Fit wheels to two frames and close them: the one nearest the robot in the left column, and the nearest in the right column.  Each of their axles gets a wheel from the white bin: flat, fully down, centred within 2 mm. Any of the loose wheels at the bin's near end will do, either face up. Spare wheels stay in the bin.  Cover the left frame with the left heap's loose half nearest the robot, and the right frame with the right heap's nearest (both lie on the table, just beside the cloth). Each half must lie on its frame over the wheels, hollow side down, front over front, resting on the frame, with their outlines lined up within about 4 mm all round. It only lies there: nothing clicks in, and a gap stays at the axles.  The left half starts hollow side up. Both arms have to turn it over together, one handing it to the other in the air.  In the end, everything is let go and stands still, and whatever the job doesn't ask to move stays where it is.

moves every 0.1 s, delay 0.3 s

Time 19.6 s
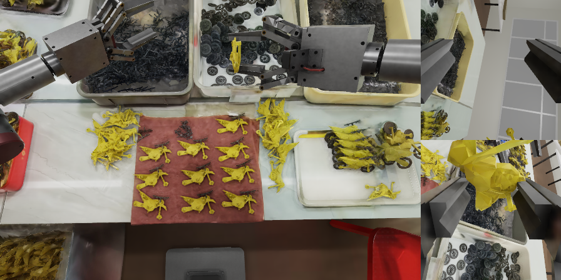C571 R507601327422547542498431573039e627580256 L470611355573519566511402517063e365620254

R500507546495516509490e476524510
R504511547494517510490e475525508
R508517548494518510490e474527507
R513524547492519510490e474528505
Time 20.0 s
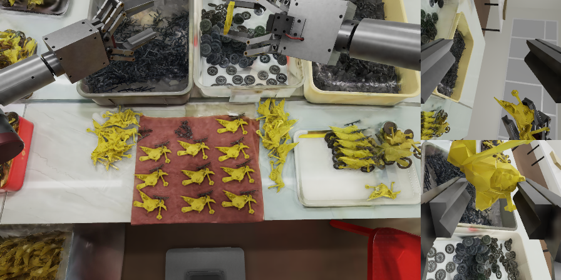C571 R505601344427542555518434573039e619586261 L470611355573519566511402517063e365620254

R518531544491519510490e474529503
R522538540490520511490e475529501
R526546537489520511490e476529499
R529553530489519509490e477528497
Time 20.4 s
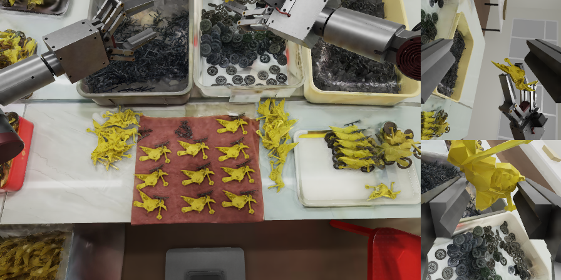C571 R511607367440537571551449569039e607598263 L470611355573519566511402517063e365620254

R531559525488520509490e478528495
R532564518488519508490e479526494
R530566510488518507490e481524493
R530566505488517506490e483522492
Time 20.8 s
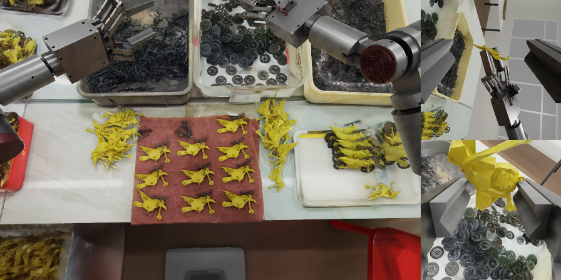C571 R523625383458541581577470556039e598610263 L470611355573519566511402517063e365620254

R527565499489515505490e485521492
R525561495490513505490e487520492
R522556491491511503490e489517492
R519549490492510502490e491514493
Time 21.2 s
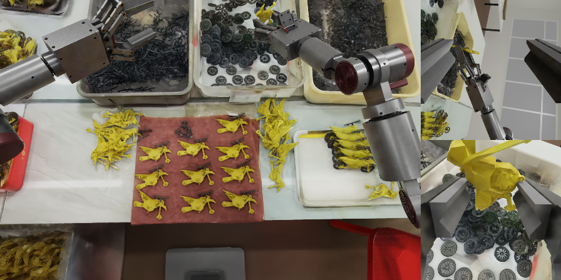C571 R537652388475552582592487536039e590619260 L470611355573519566511402517063e365620254

R515540490494508502490e492511494
R510529492496506502490e495508495
R506518494497503500490e497504498
R502506498e498500499
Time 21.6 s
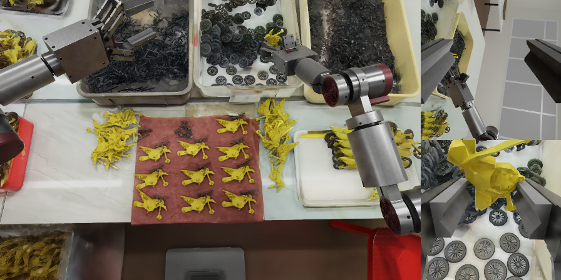C571 R547673385486561578598495521039e586625257 L470611355573519566511402517063e365620254

hold
hold
hold
hold
